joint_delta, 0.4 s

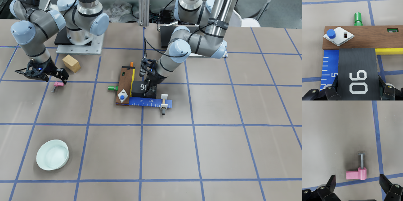R joints 58 -94 146 -143 -90 -23, 338 -426 33, 0 0 -100, -14 -99 0, 87. L joints -106 -107 -129 -29 65 77, 378 8 39, -3 -42 -91, -100 6 0, 71. Camera 891 -2 803, -51 5 -86, 1 100 5

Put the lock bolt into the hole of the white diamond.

R502513503484500507474 L500500500500500500460
